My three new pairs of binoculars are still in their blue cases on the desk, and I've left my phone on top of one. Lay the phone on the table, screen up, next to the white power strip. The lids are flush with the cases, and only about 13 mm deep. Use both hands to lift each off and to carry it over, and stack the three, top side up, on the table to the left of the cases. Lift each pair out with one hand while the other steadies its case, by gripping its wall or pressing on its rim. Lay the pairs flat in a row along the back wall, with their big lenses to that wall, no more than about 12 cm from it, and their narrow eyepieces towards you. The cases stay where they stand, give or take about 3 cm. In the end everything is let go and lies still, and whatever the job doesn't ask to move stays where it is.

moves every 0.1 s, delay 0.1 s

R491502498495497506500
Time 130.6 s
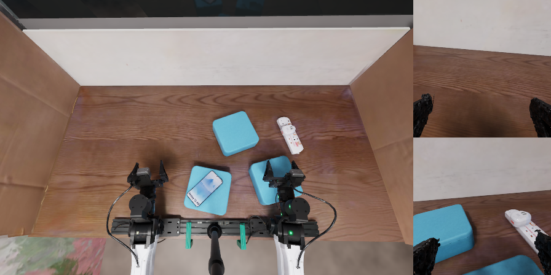C568 R574676294503505600600504497093 L440682294490512599599496511093

R482504495490495511500
R475498493488494516500
R475483492491495518500
R478481493491497520500
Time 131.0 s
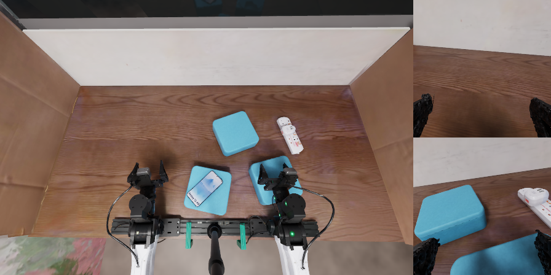C568 R567684293493523597599514503093 L440682294490512599599496511093

R478484493490498520500
R476486494489498520500
R475486494488499520500
R475487494486500520500
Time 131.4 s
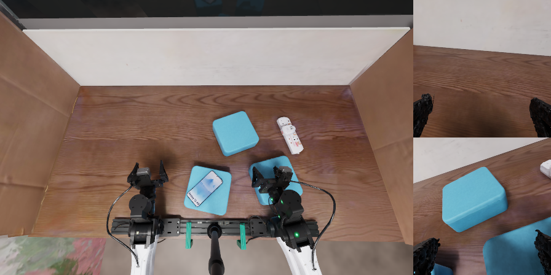C568 R559685291482537591594532506093 L440682294490512599599496511093

R474487494485501519500
R472486494485503518500
R471487494484504517500
R472487495483506516500
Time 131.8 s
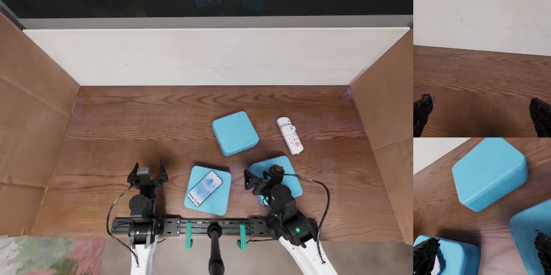C568 R549687288472553580588547500093 L440682294490512599599496511093

R472488496482507515500
R469488496481507514500
R466489495481508513500
R463489494481509511500
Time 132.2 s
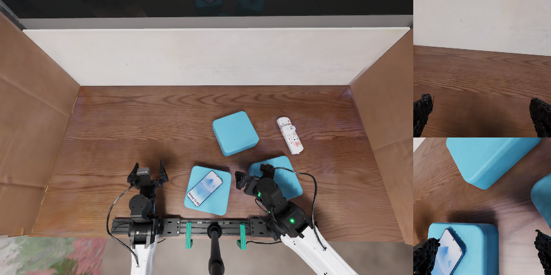C568 R539690285467569565583554485093 L440682294490512599599496511093

R462490494480511509500
R461490495481513506500
R459491495481514504500
R458490495483515502500
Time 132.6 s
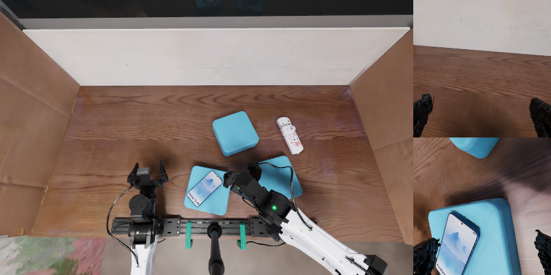C568 R527693280470584546581548465093 L440682294490512599599496511093

R457491496484516500500
R456492495486517498500
R457493496488517497500
R468492499494513499500
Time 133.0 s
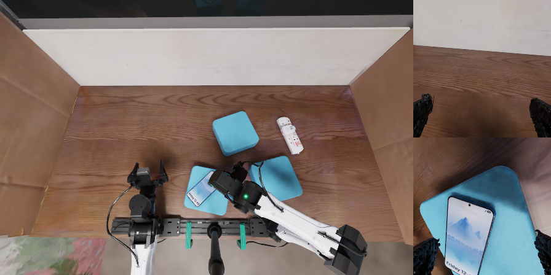C568 R515695276482594529578532446093 L440682294490512599599496511093

R472492501496512499500
R475492500497511498500
R473493500497509497500
R477493501498508498500
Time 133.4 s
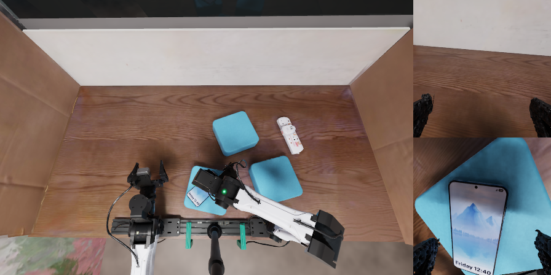C568 R507695274490597522573522435093 L440682294490512599599496511093

R480492501499507499500
R482492501500506499500
R485493502501504500500
R485493502501503500500
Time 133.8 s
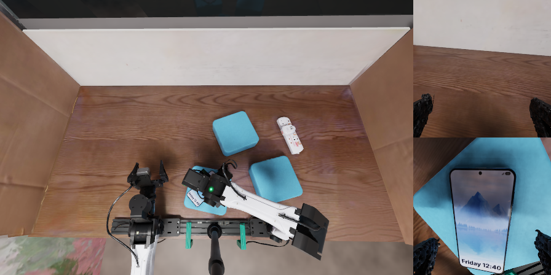C568 R503696274496598518570516430093 L440682294490512599599496511093

R486493502500503500500
R486493502
R487494501501502500500
R487494499500502500500
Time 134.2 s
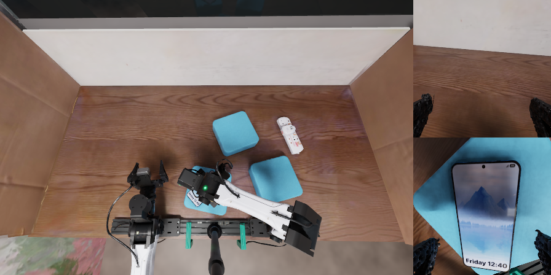C568 R500696273499599517568513428093 L440682294490512599599496511093

R487494500
R490494501
R492493501
R492493501
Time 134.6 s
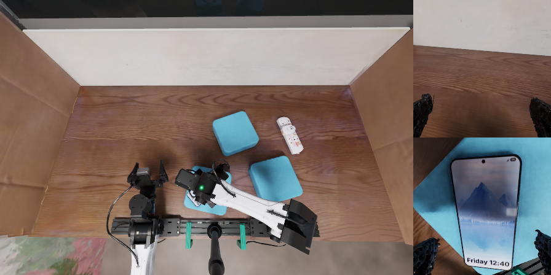C568 R499696273500599516567512426093 L440682294490512599599496511093

R492493501
R492493501
R494495501
R497498501
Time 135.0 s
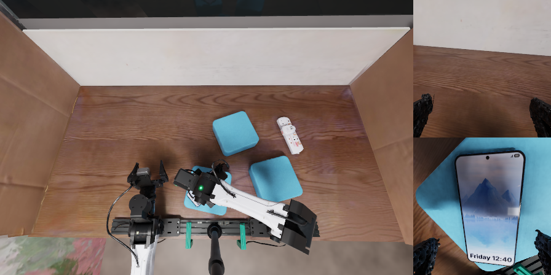C568 R498695273499599516566513426093 L440682294490512599599496511093

hold
hold
hold
R501507501499500497500
R503514501498499494500
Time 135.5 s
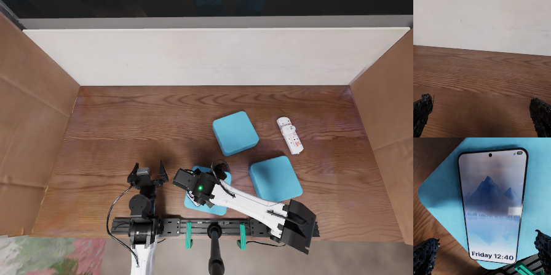C568 R497695273499599516567513427093 L440682294490512599599496511093

R503519501498499492500
R503518501498500493500
R501513502499500496500
R501510502499500497500
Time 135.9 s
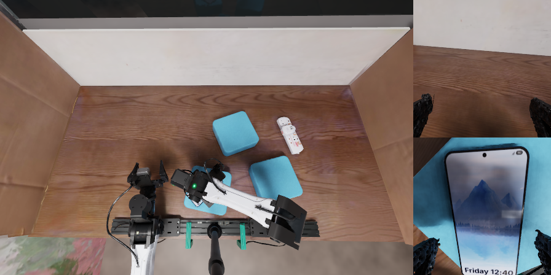C568 R498700273506599513567505426093 L440682294490512599599496511093

R500508502500500497500
R500508502500500497500
R500508502500500497500
R501508502499499497500
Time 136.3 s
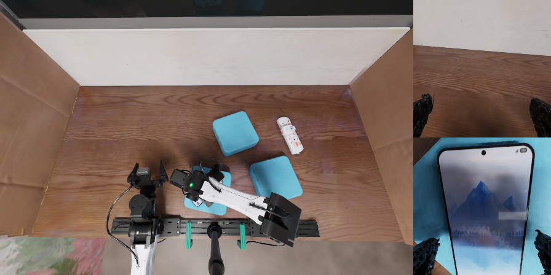C568 R498703273510599511567502426093 L440682294490512599599496511093

R501507502
R501506501
R501503501
R501502502
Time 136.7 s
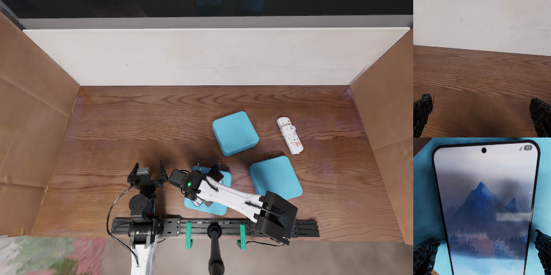C568 R498705273512599511568500426093 L440682294490512599599496511093

R501502502
R501502502
R501502501
R502502501
R502502501
R503502501
R503502500
R502502500
R502502500
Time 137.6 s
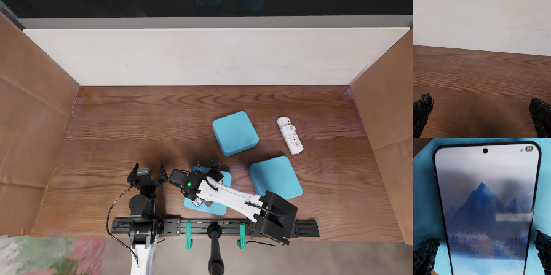C568 R498705273512599511568500427093 L440682294490512599599496511093

R502502500
R502502499
R502502499
R502502499
R502502499
R502502499
R502502499
R502502499
R502502499500501499460 L500500500500500500460
R502502499500501499460 L500500500500500500460
R503501498499501498460 L500500500500500500460
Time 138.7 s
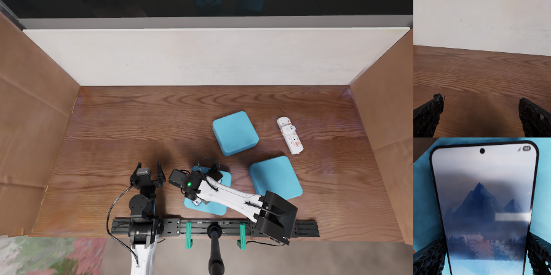C568 R497705274511599512568501427075 L440682294490512599599496511063

R503501498499501499460 L500500500500500500460
R503501498499501499460 L500500500500500500460
R503501498 L500500500500500500478
R503501498
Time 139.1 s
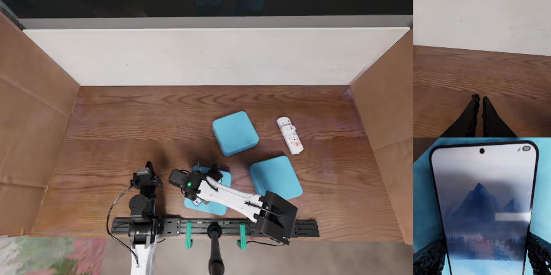C568 R497705274511599512568501427075 L440682294490512599599496511001

R502501498
R502501498
R502501498
R502496499
R502491499
R505477500499499499490
R504464504
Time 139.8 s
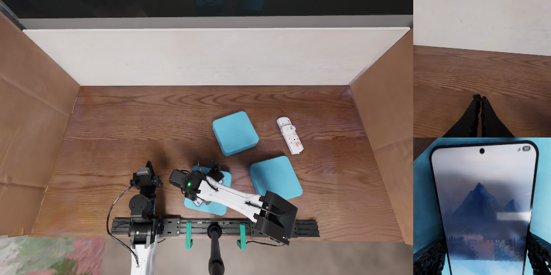C568 R500705273515598510568497427075 L440682294490512599599496511000

R496457508502498505490
R497458519504495511490
R507462524505492512490
R519468526505490511490
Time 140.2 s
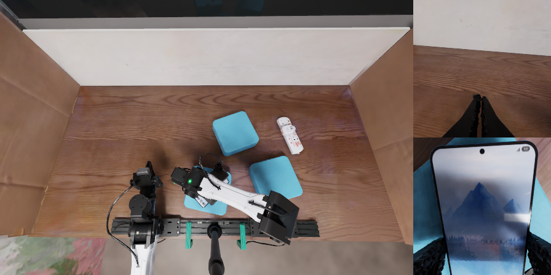C568 R505699273520598507568491427075 L440682294490512599599496511000

R527476524504488508490
R529482524504486506490
R529484525505486506490
R529484526505485507490
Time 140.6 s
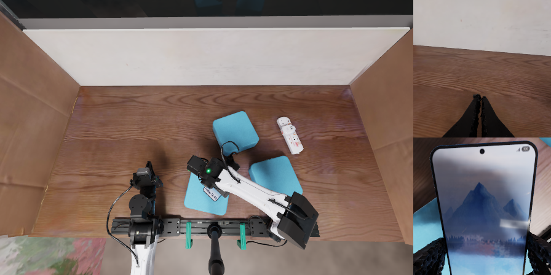C568 R517696279518598506573491432075 L440682294490512599599496511000

R530483526506485506490
R530483527506484506490
R529484526507484505490
R530484527507484505490
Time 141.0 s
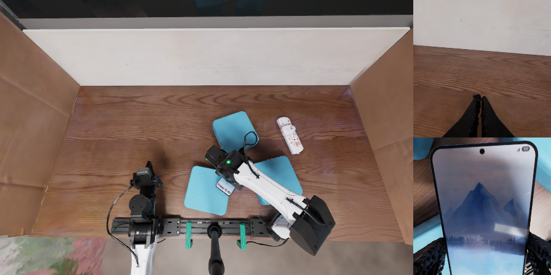C568 R530696285515599506579492439075 L440682294490512599599496511000

R530485527507484504490
R531485528507484504490
R531485528507483504490
R531485527507483503490
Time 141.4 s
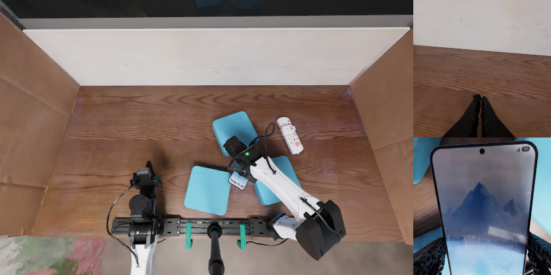C568 R542697291514599507584492446075 L440682294490512599599496511000

R531485527508483503490
R531485527508483503490 L514502498495504495500
R531484527508483503490 L527503495490508489500
R531484528508483503490 L535498494489509484500
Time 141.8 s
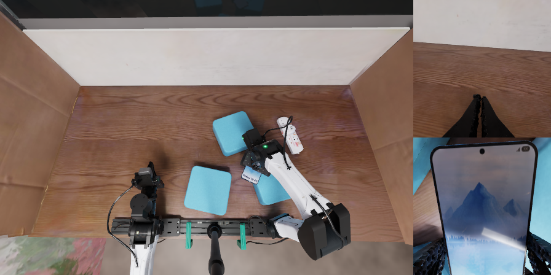C568 R555697298513599508589492455075 L443685294495519598600495506000

R531484528508483503490 L534483494492507481500
R531484529508483503490 L533481494492505479500
R531485530508483502490 L532484495491505479500
R531485533508482502490 L534485495490505478500
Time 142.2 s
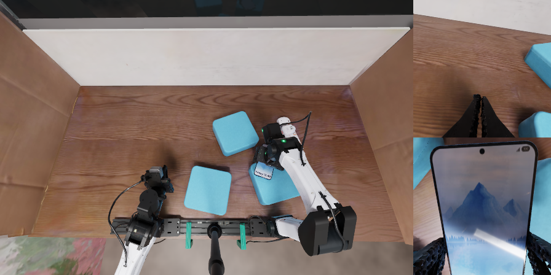C568 R568697302510599509593494464075 L457688291513535593598480494000

R531484536508483501490 L536485495489505479500
R532480540510483501490 L539486495488504480500
R533479542511483501490 L540486495487503482500
R534479541512483501490 L540487496486501485500
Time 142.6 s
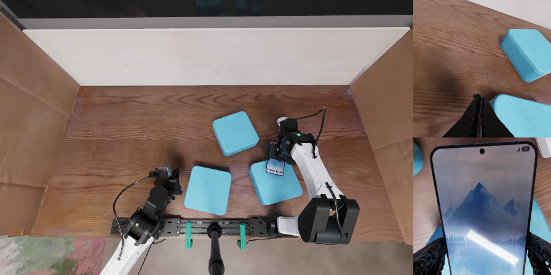C568 R580699307508599508596494474075 L469689288529547583592463488000

R535480541512483500490 L539486497485500487500
R536479540511484499490 L540487498485499488500
R537479541511484499490 L541486498485499488500
R537479541511484499490 L542487498485499489500
